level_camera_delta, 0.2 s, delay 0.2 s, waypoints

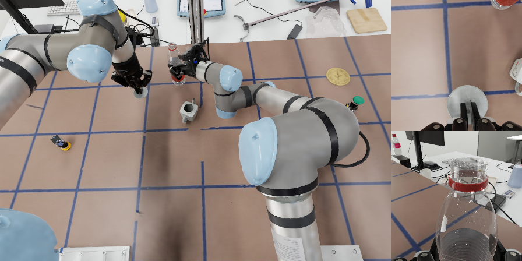R -123 680 624, -69 37 62, 67 0 75, 61. L -229 599 431, 0 100 0, 100 0 -3, 8. Camera 810, -5 91 41, 100 5 0

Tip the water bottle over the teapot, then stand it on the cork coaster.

R515430490514495485499 L500500500500500500492
